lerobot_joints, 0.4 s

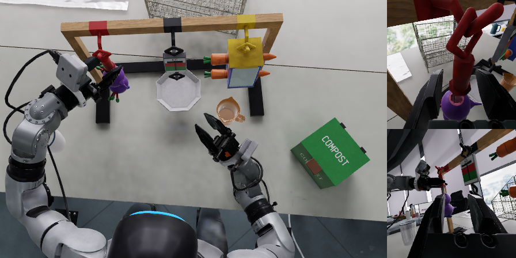R joints -23 -30 37 11 66 -41 43, 295 -44 165, 50 66 56, 86 -48 -20, 28. L joints -42 59 7 -7 -59 49 -22, 383 160 236, 79 -58 -21, -58 -81 3, 39. Camera 86 -43 927, 24 2 -97, 10 -100 0
{"right_j1.pos": -23.4, "right_j2.pos": -30.1, "right_j3.pos": 36.9, "right_j4.pos": 11.2, "right_j5.pos": 65.7, "right_j6.pos": -40.9, "right_j7.pos": 42.8, "right_grip.pos": 34, "left_j1.pos": -42.4, "left_j2.pos": 58.6, "left_j3.pos": 6.7, "left_j4.pos": -7.4, "left_j5.pos": -59.3, "left_j6.pos": 49.3, "left_j7.pos": -21.8, "left_grip.pos": 48}

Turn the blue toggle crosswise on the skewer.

{"right_j1.pos": -23.4, "right_j2.pos": -30.1, "right_j3.pos": 36.9, "right_j4.pos": 11.2, "right_j5.pos": 65.7, "right_j6.pos": -40.9, "right_j7.pos": 42.8, "right_grip.pos": 35, "left_j1.pos": -36.8, "left_j2.pos": 61.5, "left_j3.pos": 12.5, "left_j4.pos": -10.6, "left_j5.pos": -62.3, "left_j6.pos": 50.1, "left_j7.pos": -22.8, "left_grip.pos": 49}
